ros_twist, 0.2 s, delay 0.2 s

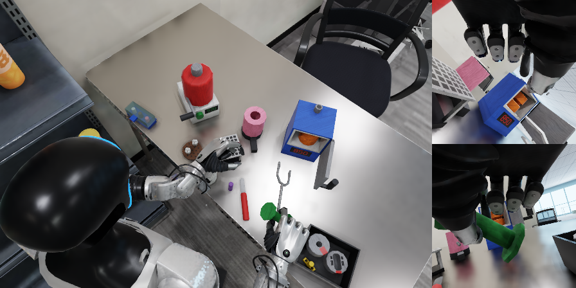R 188 -286 82, 67 48 -57, -74 47 -48, 20, tips 13 -87 136, 13 -121 134, 15 -88 86, 26 -92 78, 38 -100 70. L 297 -165 123, 7 -97 -23, 93 -2 36, 19, tips 7 87 129, 6 123 129, 11 95 81, 26 99 78, 41 102 69. Camera 1 -184 781, 43 13 -89, 28 -96 0

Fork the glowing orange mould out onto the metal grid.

right_twist: {linear: {x: 0.028, y: 0.002, z: 0.021}, angular: {x: 0.73, y: -0.07, z: -0.09}}
right_gripper: {position: 0.000}
right_thumb: {thumb_x: 0.000, thumb_y: 0.000, thumb_z: 0.000}
right_index: {index_x: 0.000, index_y: 0.000, index_z: 0.000}
right_middle: {middle_x: 0.000, middle_y: 0.000, middle_z: 0.000}
right_ring: {ring_x: 0.000, ring_y: 0.000, ring_z: 0.000}
right_little: {little_x: 0.000, little_y: 0.000, little_z: 0.000}
left_twist: {linear: {x: -0.001, y: -0.065, z: -0.003}, angular: {x: -0.07, y: -0.01, z: -0.08}}
left_gripper: {position: 0.021}
left_thumb: {thumb_x: 0.000, thumb_y: 0.000, thumb_z: 0.000}
left_index: {index_x: 0.000, index_y: 0.000, index_z: 0.000}
left_middle: {middle_x: 0.000, middle_y: 0.000, middle_z: 0.000}
left_ring: {ring_x: 0.000, ring_y: 0.000, ring_z: 0.000}
left_little: {little_x: 0.000, little_y: 0.000, little_z: 0.000}
